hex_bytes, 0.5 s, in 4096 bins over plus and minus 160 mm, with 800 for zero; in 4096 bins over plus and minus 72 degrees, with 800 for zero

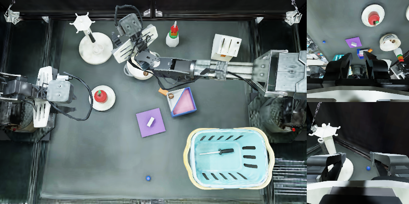R -104 654 381, -55 35 75, 81 0 59, 43. L -227 607 125, 50 86 -1, 0 1 100, 23. Camera 850, 0 98 21, 100 0 0

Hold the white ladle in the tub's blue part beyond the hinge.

78059A8C28008008004488008008008008008009C8
